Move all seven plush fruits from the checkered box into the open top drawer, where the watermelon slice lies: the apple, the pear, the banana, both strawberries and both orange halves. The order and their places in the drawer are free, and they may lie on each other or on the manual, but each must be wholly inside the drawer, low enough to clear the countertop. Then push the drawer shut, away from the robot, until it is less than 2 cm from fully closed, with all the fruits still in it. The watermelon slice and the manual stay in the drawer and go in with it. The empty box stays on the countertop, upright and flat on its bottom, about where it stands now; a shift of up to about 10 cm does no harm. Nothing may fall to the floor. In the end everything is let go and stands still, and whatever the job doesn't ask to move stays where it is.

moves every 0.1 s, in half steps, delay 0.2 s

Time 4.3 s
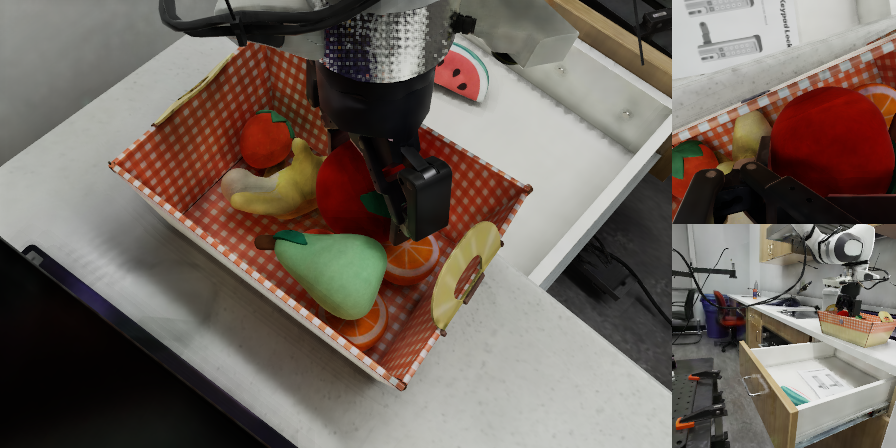C564 R508617311504600491550490414088e586516400

R495508509501498509460
R495506507502498507460
R497508508502498507460
R497508508502498507460
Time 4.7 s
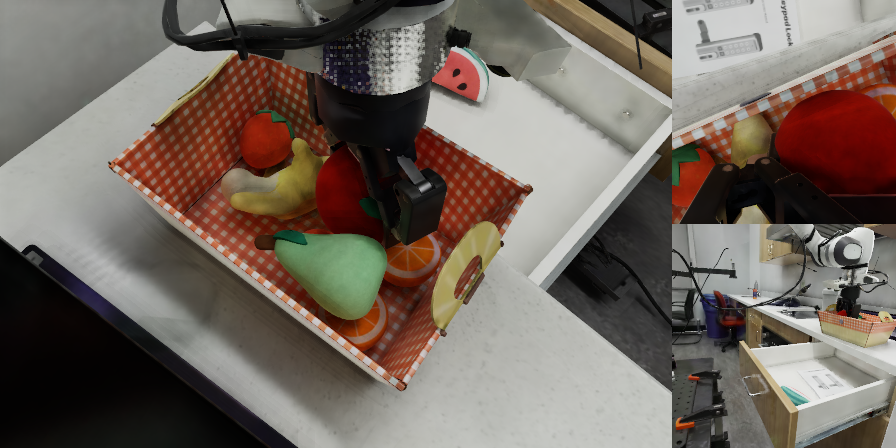C564 R508619311504600491550490414075e585517399

R498486512502498507460
R499464515502498507490
R504420523502498505490
R511376529
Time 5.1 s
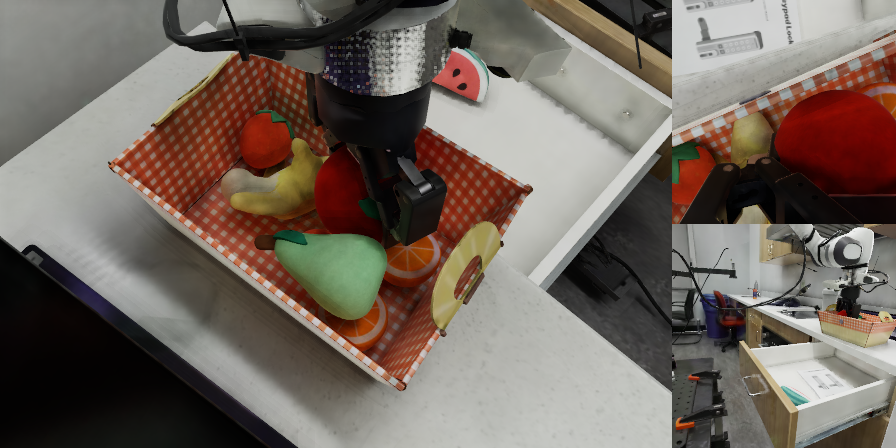C564 R508619311503600491551491414075e586516399

R519352537
R525344541
R524374539
R521408535
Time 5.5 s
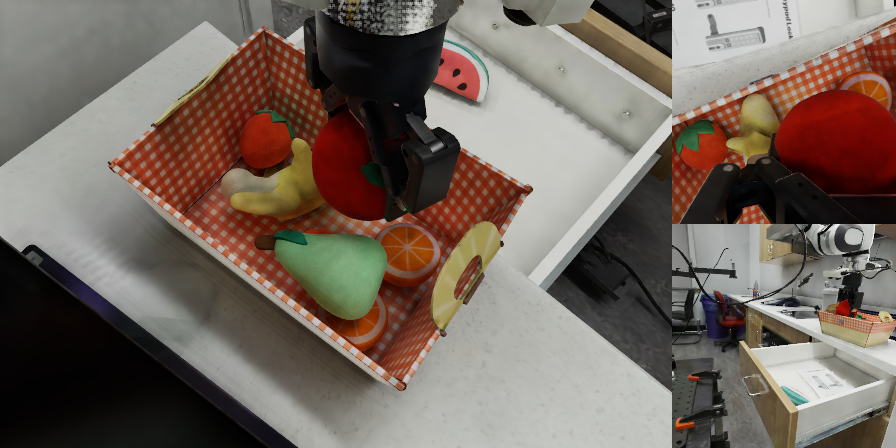C564 R507605312501599490551491415075e588512402

R515450529
R511480523
R510494521
R508496520
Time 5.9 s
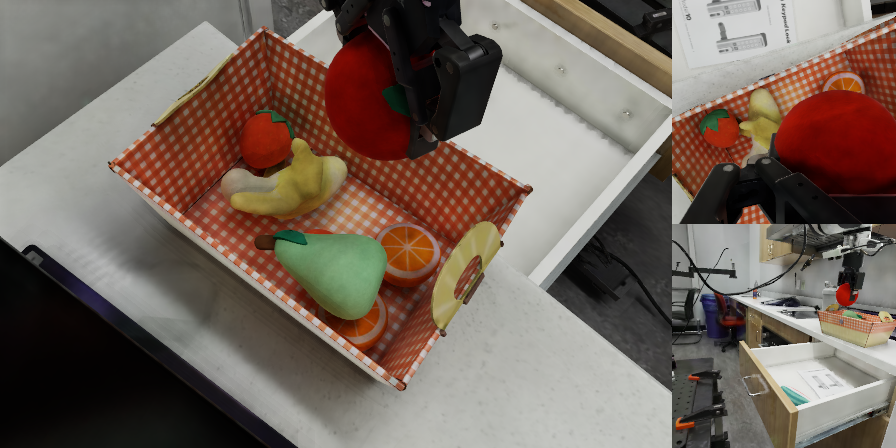C564 R509591314501599489551490415075e592506406

R506494517
R506492517
R508492514
R507490511
